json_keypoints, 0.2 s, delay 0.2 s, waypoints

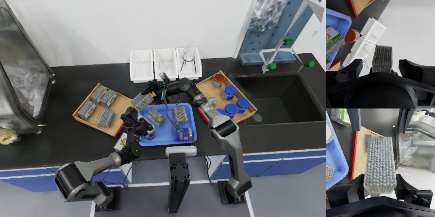R 422 93 248, 17 83 -52, 11 51 85, 46. L 333 150 223, 98 -3 -20, 18 58 80, 73. Camera -174 33 1032, 55 -2 -83, -5 -100 -1
{"right": {"points": [402.2, -7.3, 310.9, 418.8, 76.1, 220.1, 426.2, 109.6, 275.8]}, "left": {"points": [215.4, 153.0, 246.8, 341.3, 176.6, 260.1, 324.7, 123.0, 185.7]}}

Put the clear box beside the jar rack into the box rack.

{"right": {"points": [403.1, -7.7, 311.0, 419.4, 80.1, 227.2, 424.9, 105.2, 268.7]}, "left": {"points": [233.0, 137.0, 252.0, 357.5, 153.1, 279.5, 347.0, 107.1, 200.8]}}
